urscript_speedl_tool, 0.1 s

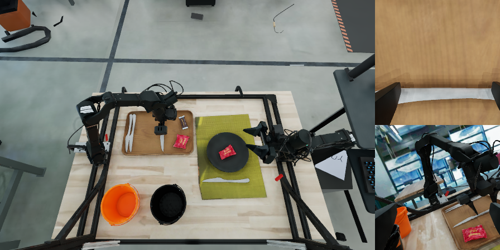R 227 683 271, -98 -14 16, 9 37 93, 80. L -143 890 442, 11 99 1, 1 1 -100, 79. Camera 919, -2 90 44, 100 2 0

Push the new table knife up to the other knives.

speedl(in_tool([0.000, 0.000, 0.000, 0.00, 0.00, 0.00]), a=5) # right
rq_move(0) # right
speedl(in_tool([0.024, -0.047, 0.018, -0.01, 0.27, -0.01]), a=5) # left
rq_move(0) # left
